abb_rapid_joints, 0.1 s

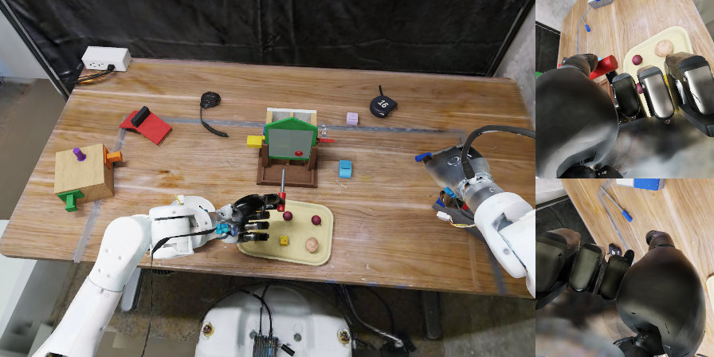R joints -100 -64 35 -148 -57 -8 45, 437 -324 238, 28 -22 -93, -96 -14 -26, 28, tips 4 -138 243, 4 -175 243, 13 -139 144, 30 -147 140, 45 -146 122. L joints 64 29 10 -131 -107 58 61, 422 3 159, 32 -94 -7, 2 8 -100, 13, tips -35 148 234, -38 171 236, -17 145 149, 0 151 138, 18 158 128. Camera 38 19 900, 52 2 -86, 4 -100 0
T_ROB_R: MoveAbsJ [-99.8,-64.3,35.3,-148.4,-56.9,-7.9,44.7], vmax, fine, tool0;
T_ROB_R: g_MoveTo 28.4;
T_ROB_R: Set_thumb [4.1,-138.3,242.8];
T_ROB_R: Set_index [4.3,-175.0,242.8];
T_ROB_R: Set_middle [12.8,-139.4,143.8];
T_ROB_R: Set_ring [29.6,-146.9,139.5];
T_ROB_R: Set_little [45.3,-145.9,122.3];
T_ROB_L: MoveAbsJ [63.6,29.5,9.6,-131.0,-106.8,58.4,60.7], vmax, fine, tool0;
T_ROB_L: g_MoveTo 12.9;
T_ROB_L: Set_thumb [-35.3,148.1,234.3];
T_ROB_L: Set_index [-38.0,171.3,235.8];
T_ROB_L: Set_middle [-16.8,145.1,148.8];
T_ROB_L: Set_ring [-0.3,151.4,137.6];
T_ROB_L: Set_little [18.1,157.9,127.7];

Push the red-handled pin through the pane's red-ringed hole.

T_ROB_R: g_MoveTo 30.0;
T_ROB_R: Set_thumb [4.2,-138.6,242.7];
T_ROB_R: Set_index [4.3,-174.9,242.7];
T_ROB_L: MoveAbsJ [59.3,28.1,14.8,-124.3,-101.0,57.2,56.6], vmax, fine, tool0;
T_ROB_L: g_MoveTo 0.0;
T_ROB_L: Set_thumb [-35.5,147.8,234.5];
T_ROB_L: Set_index [-37.8,170.9,235.6];
